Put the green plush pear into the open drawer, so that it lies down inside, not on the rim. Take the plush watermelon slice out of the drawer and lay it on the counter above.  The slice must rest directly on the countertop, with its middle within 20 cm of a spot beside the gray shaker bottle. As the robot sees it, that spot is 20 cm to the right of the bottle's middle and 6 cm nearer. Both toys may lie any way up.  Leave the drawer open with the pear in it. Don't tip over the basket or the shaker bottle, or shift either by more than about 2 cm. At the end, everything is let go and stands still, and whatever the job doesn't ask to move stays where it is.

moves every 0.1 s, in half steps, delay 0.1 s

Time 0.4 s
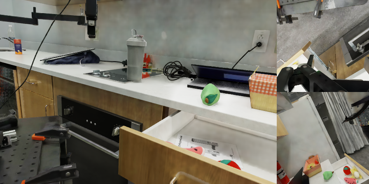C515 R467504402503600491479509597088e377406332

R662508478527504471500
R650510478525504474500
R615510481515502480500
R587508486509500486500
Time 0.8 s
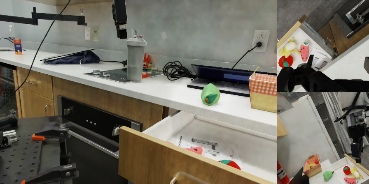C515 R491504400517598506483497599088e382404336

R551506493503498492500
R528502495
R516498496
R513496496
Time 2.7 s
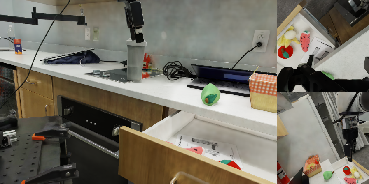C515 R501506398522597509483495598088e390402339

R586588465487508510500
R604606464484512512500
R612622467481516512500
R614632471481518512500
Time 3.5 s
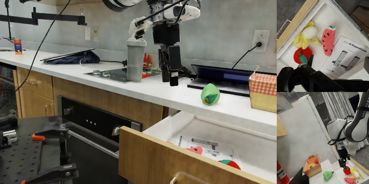C515 R525534384515598490491512599088e428403348

R558652497493512507500
R547640500496508504500
R532608505499506501500
R521578510
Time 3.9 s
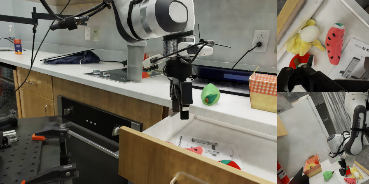C515 R535559380509598484495517598088e453414350

R511542514
R505516514
R501500516
R498494513
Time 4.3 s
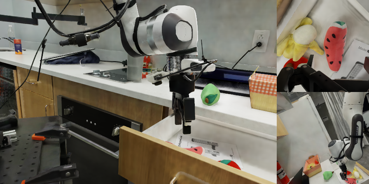C515 R537567380509598484495516599088e460420352

R496494510
R494496503
R496496498
R497496494
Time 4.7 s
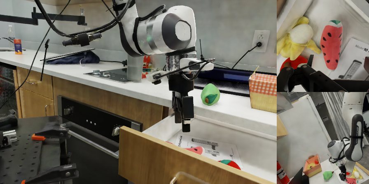C515 R537567382510598484497517599088e460420353

R497496494
R496496496
R496496498
R496496498
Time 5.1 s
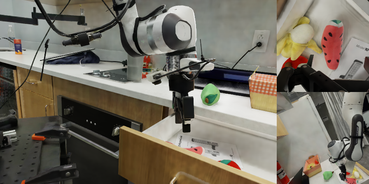C515 R537567382510598483497517599088e460420353

R496498498
R493498498
R493500498
R493500498
R496500498
hold
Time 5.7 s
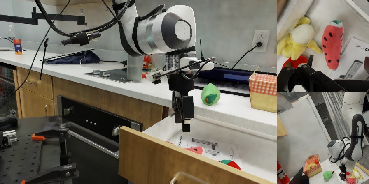C515 R537566382510598483497517599088e459419353

hold
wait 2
R501508499500500500495
R503518497501502499495
R504538493502504496490
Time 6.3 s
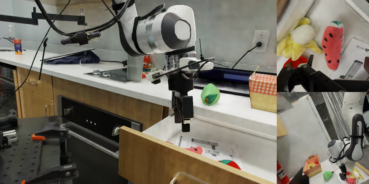C515 R537566381510598483497517598085e459419353

R510558490503506494495
R514580492503504494494
R519596493504504496500
R521598496
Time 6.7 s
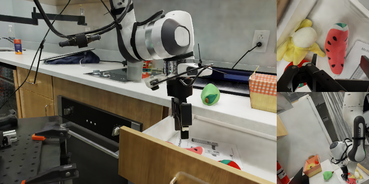C515 R536571379511598483499518598076e462421353

R527596499
R531580501
R531568503
R530548508
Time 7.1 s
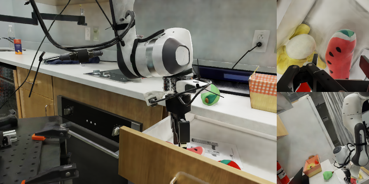C515 R536582377510598483500517599075e467427355

R525534509
R524524510
R522520509
R520518509502500496460
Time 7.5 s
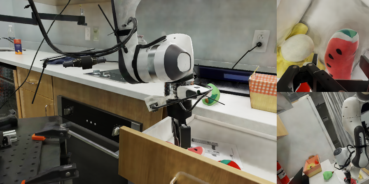C515 R537585377511598483500517599075e469430356

R518520507502500496460
R515520507501500499460
R510516504501500499460
R508510503501500499460
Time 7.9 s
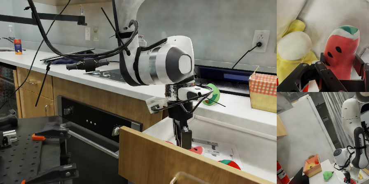C515 R539586378512598484500516599049e470431357

R503504500500500500460
R499502499500500500460
R497500500500500500460
hold
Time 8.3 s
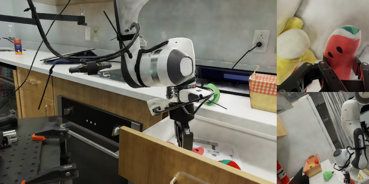C515 R540587378512598484500516599045e471432357

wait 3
R490488498
R484476498
R480448502
R474420505
R469384508
R462354506
R453338503
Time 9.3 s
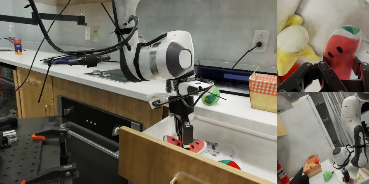C515 R540580380514598485500515599045e467428356

R448330498497500506490
R444332493498498507490
R441336493498498507490
R443354499498498507490
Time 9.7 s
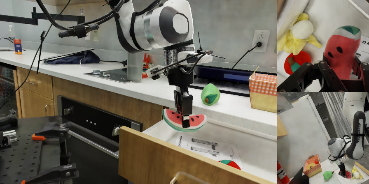C515 R538559383515598484501516599045e455416353

R445372506500498506490
R449402507500498506490
R455428508500498506490
R462454498498498507490
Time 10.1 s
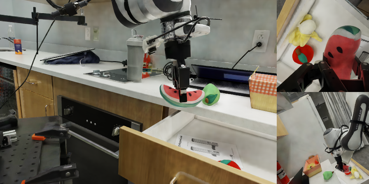C515 R535544386515598484501516599045e443409351

R468472495498498507490
R472482491500498508490
R475486491501498507490
R475486491501498507490
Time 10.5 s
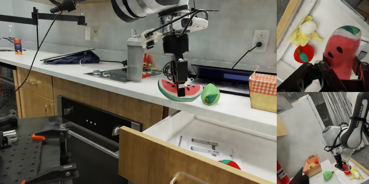C515 R533540387515598484501516599045e440407351

R475484491500498506490
R479484492
R485486493
R492490494
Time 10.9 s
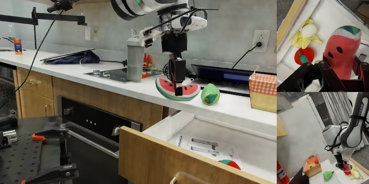C515 R531539386512598484500516599045e439406351

R497496497
hold
R501504501
R503504503
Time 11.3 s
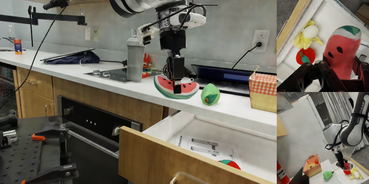C515 R530538385512598484500516599045e437405350

R503504503
R506504503
R504504502
R504504502
R504504502
R506504503
R504504502
R506504503
R506502503
R506500503
R506500503
R506498503
R504500502
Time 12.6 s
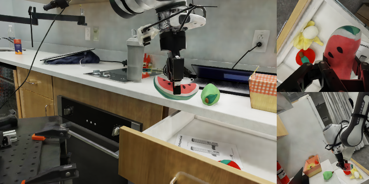C515 R530538385512598484500516599044e437406350

hold
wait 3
R498488513
R495478524500498500490
R489466558500488500490
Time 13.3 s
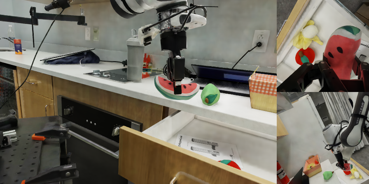C515 R530538386512598484500516599044e437406350

R480456589500480500490
R472462627499468501490
R467470651497460503490
R468482663496456504490
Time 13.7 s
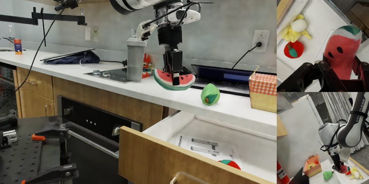C515 R530534397516598486493515599044e437406352

R474492669496454504490
R482508667496452504490
R490518665494450503490
R501544640494458503490
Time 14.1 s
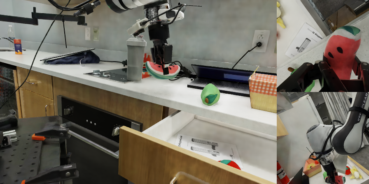C515 R524531426518598492468514594044e440409359

R510568618494466503490
R517576572493478501490
R522576540493488501490
R524562519494492500490
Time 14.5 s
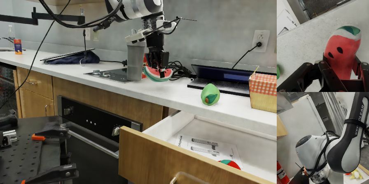C515 R524539443518598494454514588045e448415366

R522546509
R517526506
R510510504
R507500504497498494540
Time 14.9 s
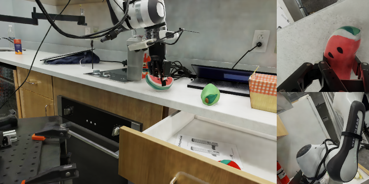C515 R526547444517598493453514587045e454420368

R503498503497498494540
R501498501497498494540
R503498500496498496540
R501498499497500497533
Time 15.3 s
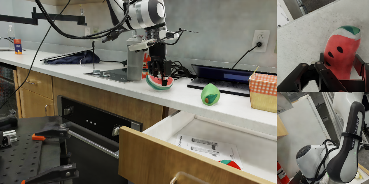C515 R526547445518598493452515587059e454420369

R501498499499500499524
R500498497499500499515
R500498497500500500506
hold
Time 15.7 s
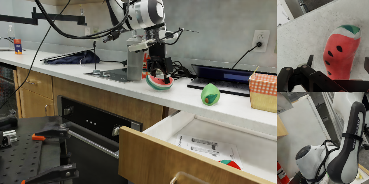C515 R527547445519598493452516586088e453420369

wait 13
R494486500
R492470500
R489432500
R483400497
R515386464498488507500
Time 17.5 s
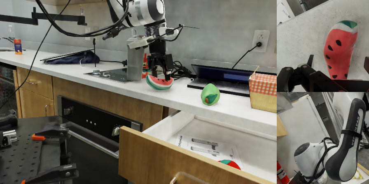C515 R527542446519598494453515587088e452419368

R547388433498476513500
R585424401500464517500
R613462386501458521500
R625494385502454523500
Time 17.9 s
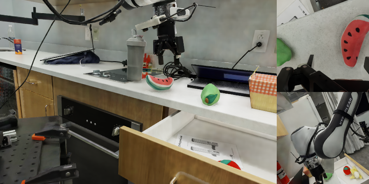C515 R532527439517598495445513583088e447413363

R628508394504452524500
R621514415505456523500
R612516432505460523500
R590516458507470519500
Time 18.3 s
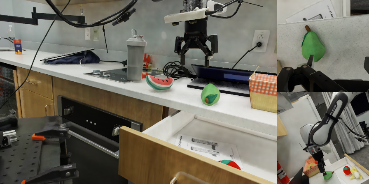C515 R553524416508600498426507567088e455416355

R570514477505480514500
R542514498504488510500
R522512512503492509500
R508510517503496506500
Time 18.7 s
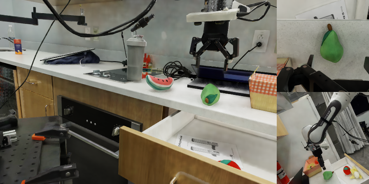C515 R563525409503600500420503560088e462421353

R504508516503496506500
R504508510503498506500
R505508509
R507508507
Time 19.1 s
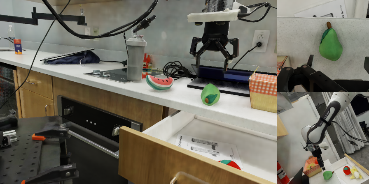C515 R563525410502600500420502560088e463422353

R506508506
R503506503
hold
hold
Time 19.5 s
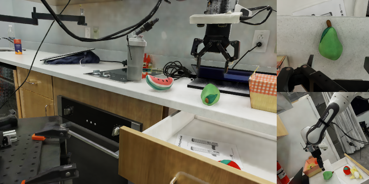C515 R564526411500600501419500559088e464424353

R497496500
R497496500
R497498497
R497498497
R497498497
R497498497
R497498497
R497498497
R497498497
R497498497
R497498497
R497498497
R496498498
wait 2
R496502498
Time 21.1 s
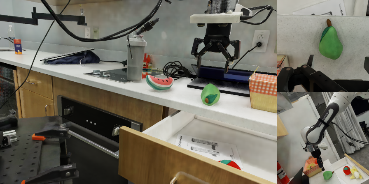C515 R564526411500600501419500559088e464424353

hold
hold
hold
hold
hold
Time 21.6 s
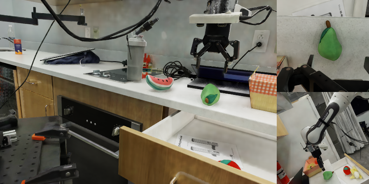C515 R563526411500600501419499559088e464424353

hold
R507510502499498499500
R510518502
R517540503499492499500
R524560505499488499500
R530582505499486499500
R532598505499488496500
R532602505499490496500
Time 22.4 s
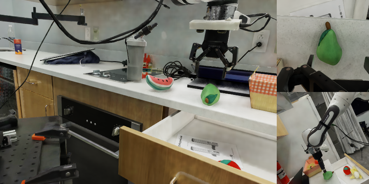C515 R563532411498600501418498556088e466426353

R528600506497492494500
R525582506497494494500
R523564506497494494500
R521540508496496493500
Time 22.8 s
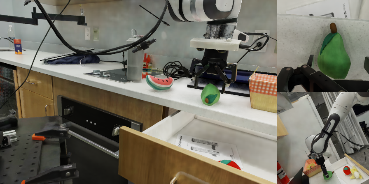C515 R564545411498600502417497555088e471431354

R521524508494496494500
R520516506494496494500
R520512506494496494500
R521512505494496494460
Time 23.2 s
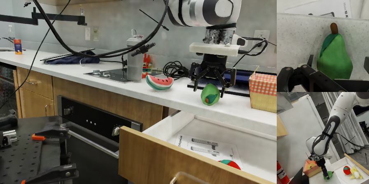C515 R564547411498600502416497555088e472432354

R523512503494496494460
R520512506497498494460
R517510506499500496460
R511508506500500497460
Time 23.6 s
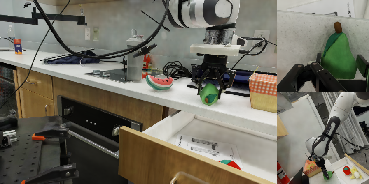C515 R565548411500600500415500553060e472433355

R507506502500502500460
R504504502500502500460
R500502500500502500460
R499502499500500500460
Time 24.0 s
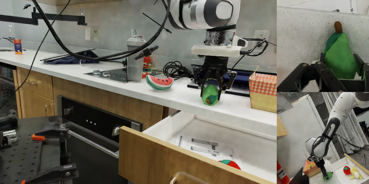C515 R567548412501600500415501553053e473434355

R496502498
R496502498
R496502498
R496502498
R492490497
R489478494
R483458488
R479436481
R474430475
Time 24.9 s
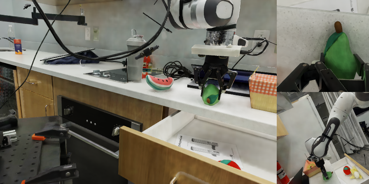C515 R567548412502600500416501553053e472433355

R465430470
R462444472
R462460481501500507490
R465472487501500507490
